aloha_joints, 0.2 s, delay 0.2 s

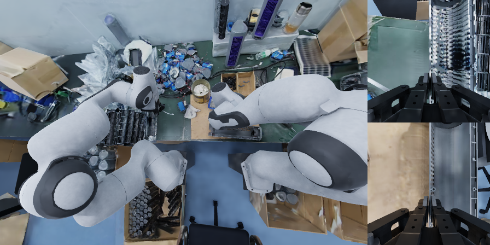R joints -16 4 50 -156 -6 134 86, 238 -97 61, -33 -25 -91, -94 7 32, 4. L joints -40 -30 53 -158 37 116 113, 292 350 160, -27 14 -95, -5 99 16, 4. Camera 47 31 939, 22 18 -96, 4 -98 -17
[-0.698, -0.524, 0.920, -2.754, 0.648, 2.025, 1.974, 0.04, -0.274, 0.068, 0.867, -2.721, -0.107, 2.333, 1.505, 0.04]

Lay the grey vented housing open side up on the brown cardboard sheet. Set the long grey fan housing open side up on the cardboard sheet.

[-0.798, -0.460, 0.884, -2.738, 0.526, 2.044, 1.784, 0.00, -0.276, 0.058, 0.871, -2.722, -0.089, 2.333, 1.488, 0.30]
